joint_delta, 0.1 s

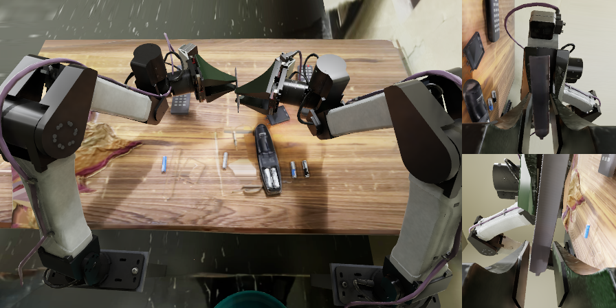R joints 21 124 61 62 -56 90, 385 8 141, 23 97 -1, -2 -1 -100, 27. L joints -15 124 63 56 55 -91, 427 36 133, 35 -94 -5, 11 -1 99, 20. Camera 8 0 594, 44 5 -90, 6 -100 -2

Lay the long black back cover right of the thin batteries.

R499501506508499503473 L501502504507510511480
